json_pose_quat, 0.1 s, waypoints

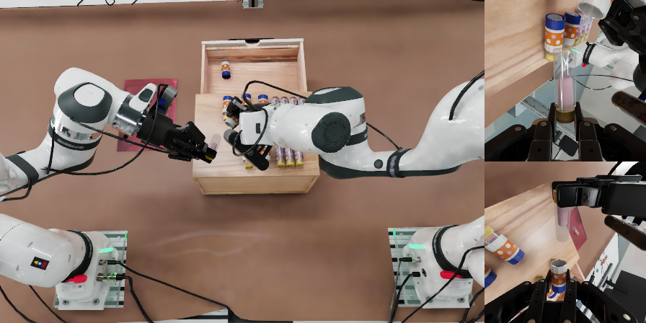R 328 61 290, 44 50 -74, 39 64 66, 29. L 214 124 309, -35 -84 -42, 20 -50 84, 22. Camera -50 27 1046, 32 2 -95, -1 -100 -3
{"right": {"position": [0.328, 0.061, 0.290], "rotation": [0.148, 0.271, 0.893, 0.327], "gripper": 0.029}, "left": {"position": [0.214, 0.124, 0.309], "rotation": [0.498, 0.843, -0.004, -0.203], "gripper": 0.022}}

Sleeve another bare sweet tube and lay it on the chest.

{"right": {"position": [0.327, 0.060, 0.292], "rotation": [0.148, 0.272, 0.893, 0.327], "gripper": 0.000}, "left": {"position": [0.227, 0.114, 0.304], "rotation": [0.491, 0.847, 0.009, -0.205], "gripper": 0.000}}
